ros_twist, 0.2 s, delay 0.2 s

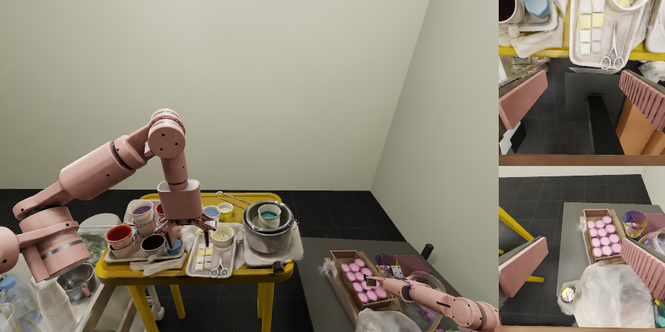R 564 -439 -129, 72 3 -69, 1 -100 -4, 81. L 479 152 126, 0 -1 -100, 5 -100 1, 81. Base. Camera 53 -1 610, 87 0 -50, 0 -100 0

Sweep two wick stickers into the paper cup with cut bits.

right_twist: {linear: {x: 0.000, y: 0.000, z: 0.000}, angular: {x: 0.00, y: 0.00, z: 0.00}}
right_gripper: {position: 0.081}
left_twist: {linear: {x: 0.000, y: 0.000, z: 0.000}, angular: {x: 0.00, y: 0.00, z: 0.00}}
left_gripper: {position: 0.081}
cmd_vel: {linear: {x: 0.050, y: -0.015}, angular: {z: 0.00}}
